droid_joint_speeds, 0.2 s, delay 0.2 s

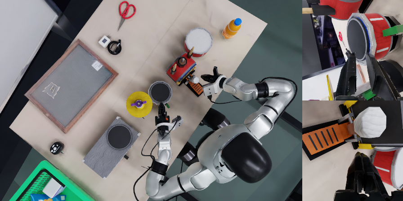R joints -8 -73 30 -49 10 52 12, 266 -174 78, 68 20 -71, 73 -25 63, 0. L joints -22 67 -49 -39 34 22 -20, 291 64 108, 70 -56 -45, -36 28 -89, 15. Camera 257 149 1194, 7 -6 -100, -66 -75 0

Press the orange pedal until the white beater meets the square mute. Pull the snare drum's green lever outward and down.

[-0.03, 0.49, -0.37, 0.49, 0.80, 0.31, 0.28, 1.00, -0.03, -0.04, -0.01, 0.02, 0.01, 0.00, -0.02, 0.82]
